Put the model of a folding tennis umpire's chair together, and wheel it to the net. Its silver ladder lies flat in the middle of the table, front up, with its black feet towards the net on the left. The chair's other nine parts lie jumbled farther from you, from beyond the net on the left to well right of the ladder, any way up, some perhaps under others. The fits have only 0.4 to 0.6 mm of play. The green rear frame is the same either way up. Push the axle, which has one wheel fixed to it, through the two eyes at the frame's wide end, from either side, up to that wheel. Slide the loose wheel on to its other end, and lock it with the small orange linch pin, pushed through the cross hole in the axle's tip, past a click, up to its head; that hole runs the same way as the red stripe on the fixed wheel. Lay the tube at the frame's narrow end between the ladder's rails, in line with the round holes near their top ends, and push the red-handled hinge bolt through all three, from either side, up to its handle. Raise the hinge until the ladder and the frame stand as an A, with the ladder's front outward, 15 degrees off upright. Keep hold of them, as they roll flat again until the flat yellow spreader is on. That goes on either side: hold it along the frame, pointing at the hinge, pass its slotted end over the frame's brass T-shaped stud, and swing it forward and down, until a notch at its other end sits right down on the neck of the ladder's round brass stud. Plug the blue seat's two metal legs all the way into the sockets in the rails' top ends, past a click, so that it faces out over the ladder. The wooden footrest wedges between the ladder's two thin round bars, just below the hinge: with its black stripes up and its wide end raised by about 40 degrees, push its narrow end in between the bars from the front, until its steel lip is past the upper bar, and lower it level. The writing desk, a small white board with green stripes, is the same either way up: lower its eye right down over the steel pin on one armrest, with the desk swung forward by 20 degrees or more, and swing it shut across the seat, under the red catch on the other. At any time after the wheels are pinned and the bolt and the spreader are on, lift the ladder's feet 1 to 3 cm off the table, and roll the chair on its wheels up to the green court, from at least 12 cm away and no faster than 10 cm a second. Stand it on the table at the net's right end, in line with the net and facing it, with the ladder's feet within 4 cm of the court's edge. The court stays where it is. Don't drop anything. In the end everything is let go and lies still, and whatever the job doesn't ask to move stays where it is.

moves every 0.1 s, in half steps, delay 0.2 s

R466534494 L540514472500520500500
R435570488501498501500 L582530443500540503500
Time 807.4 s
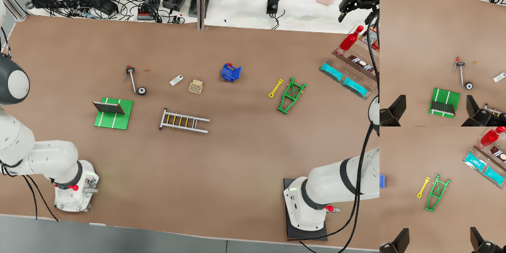C567 R650669425501600496599499487088e636627313 L386673458503600506599496511089e373627337

R404602481 L619542416500558503500
R389618471504498501500 L638546398501566501500
R386620463 L636546388501568501500
R390618456506500500500 L629548386504570501500
R395616454508500500500 L622548388504570501500
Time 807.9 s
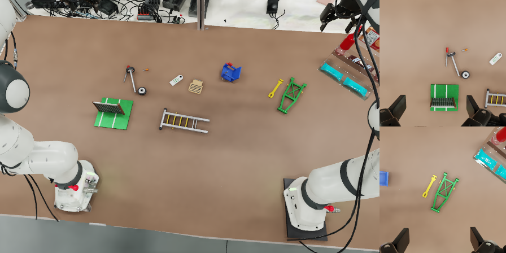C567 R637683426501600494599499489088e634626310 L403679449503600503599497484089e375626332

R396614456508500500500 L621550389504570501500
R396614456508500500500 L621550392503570500500
R397614457508500500500 L622550393503570500500
R397614460507500502500 L622550396503570500500
R399612461507500502500 L623550397503568500500
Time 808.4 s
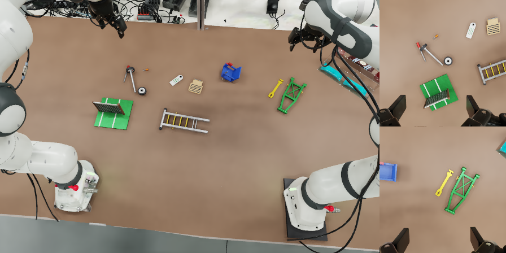C567 R616705421501600496600499491088e632625305 L429688430502600501582499443089e378624320

R399612464508500503500 L625548399503568500500
R397612469508500503500 L626546400503570500500
R430580479506502503500 L625546402500570500500
R461546488 L625546405500570500500
R489516497 L627548407500570500500
